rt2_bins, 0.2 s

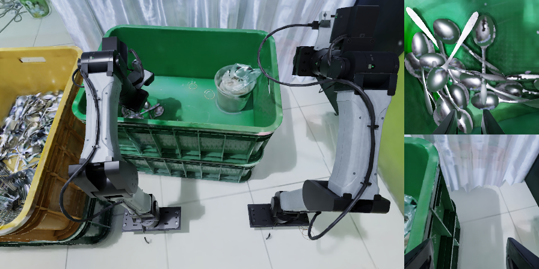R 330 -253 522, 78 -6 -62, -8 -100 0, 59. L 309 243 374, 26 -1 -96, -44 -89 -12, 21. Camera -120 33 941, 48 0 -87, -3 -100 -2

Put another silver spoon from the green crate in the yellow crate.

0 128 128 128 128 128 128 99 128 121 105 126 142 125 197
